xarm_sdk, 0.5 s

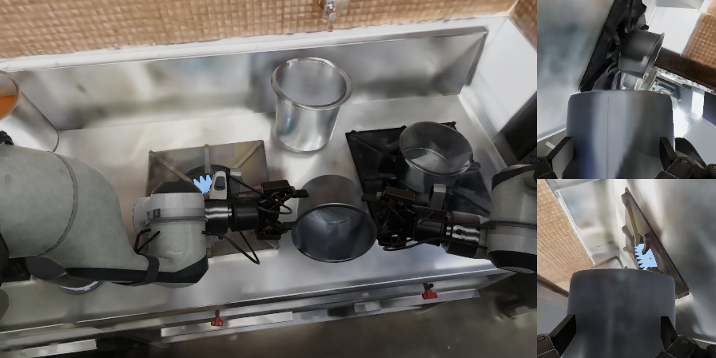R 436 -217 177, 38 89 -25, -42 -8 -90, 87. L 451 -88 178, 12 -97 -22, 42 -16 89, 88. Camera 124 10 855, 52 -3 -85, -6 -100 0
right.set_servo_cartesian([435.8, -217.0, 176.6, -105.6, 20.2, -28.8])
right.set_gripper_position(846)
left.set_servo_cartesian([450.9, -88.3, 177.9, 104.1, 23.1, 12.5])
left.set_gripper_position(850)

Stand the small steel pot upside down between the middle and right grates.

right.set_servo_cartesian([459.7, -176.4, 197.0, -94.2, 0.9, -9.9])
left.set_servo_cartesian([468.1, -114.0, 194.7, 94.3, 1.0, -6.9])
